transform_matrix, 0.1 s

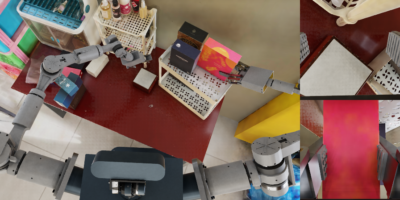R 471 -372 339, 49 74 -46, -83 55 0, 37. L 601 22 124, 33 -25 -91, 24 -91 34, 80. Camera -40 -48 1334, 33 1 -94, 4 -100 0
right matrix: -0.254 -0.834 0.490 0.471 -0.386 0.552 0.739 -0.372 -0.887 -0.002 -0.462 0.339; gripper: 0.037
left matrix: 0.910 0.243 0.335 0.601 0.334 -0.909 -0.249 0.022 0.244 0.339 -0.909 0.124; gripper: 0.080

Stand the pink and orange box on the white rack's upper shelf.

right matrix: -0.254 -0.835 0.488 0.470 -0.381 0.551 0.743 -0.372 -0.889 0.003 -0.459 0.336; gripper: 0.000
left matrix: 0.910 0.244 0.335 0.601 0.335 -0.908 -0.249 0.022 0.243 0.339 -0.909 0.124; gripper: 0.081
